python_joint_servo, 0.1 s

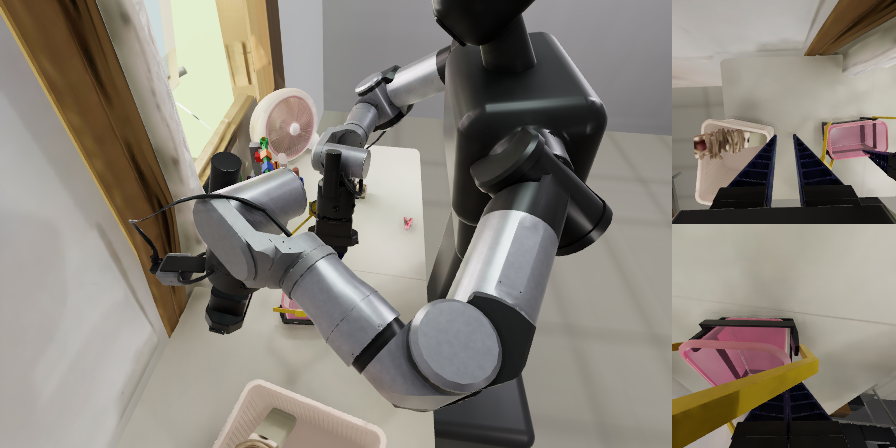R joints -57 -30 64 -103 -55 72 73, 290 50 63, 4 28 -96, -99 -9 -7, 3. L joints -46 77 -24 -107 75 89 52, 426 325 252, 32 0 -95, -1 -100 0, 26. Camera 215 637 828, 8 -70 -71, -99 -12 1
right.servo_j([-0.988, -0.529, 1.121, -1.801, -0.957, 1.249, 1.269])
right.gripper.move(0.003)
left.servo_j([-0.811, 1.340, -0.426, -1.867, 1.307, 1.551, 0.912])
left.gripper.move(0.026)

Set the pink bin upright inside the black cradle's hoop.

right.servo_j([-0.966, -0.511, 1.105, -1.795, -0.936, 1.263, 1.256])
right.gripper.move(0.019)
left.gripper.move(0.027)
